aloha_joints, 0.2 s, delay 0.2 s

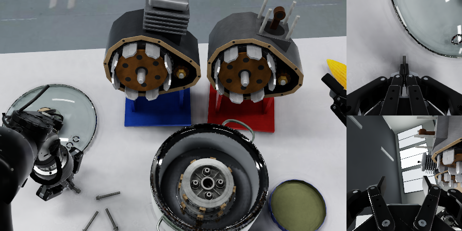R joints 29 -50 45 85 -2 30 15, 481 -197 355, 70 69 16, -11 34 -93, 65. L joints -89 12 73 -59 -50 -21 26, 376 315 14, 1 0 -100, 86 -52 1, 5. Camera 96 67 902, 46 1 -89, 3 -100 0
[-1.557, 0.215, 1.267, -1.035, -0.879, -0.367, 0.453, 0.05, 0.504, -0.876, 0.783, 1.481, -0.043, 0.521, 0.270, 0.74]

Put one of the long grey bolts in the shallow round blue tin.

[-1.559, 0.202, 1.300, -1.036, -0.903, -0.383, 0.438, 0.00, 0.474, -1.005, 0.780, 1.691, 0.091, 0.535, 0.176, 0.63]
